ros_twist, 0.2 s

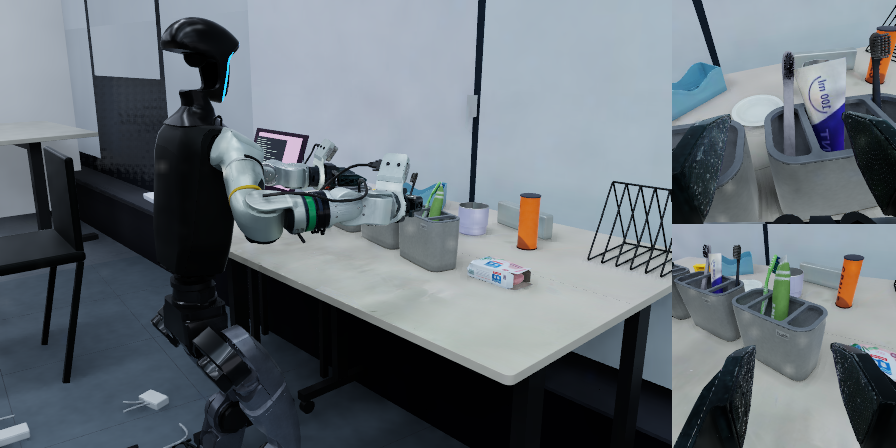R 276 -286 174, 88 46 -15, 46 -89 -2, 45. L 413 51 157, 97 -22 -9, -23 -97 -7, 65. Camera -510 -1138 450, 56 78 -27, 81 -59 -1

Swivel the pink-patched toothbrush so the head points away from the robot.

right_twist: {linear: {x: 0.000, y: 0.000, z: 0.000}, angular: {x: 0.00, y: 0.00, z: 0.00}}
right_gripper: {position: 0.045}
left_twist: {linear: {x: -0.036, y: 0.144, z: -0.012}, angular: {x: -0.15, y: 0.48, z: 0.49}}
left_gripper: {position: 0.060}
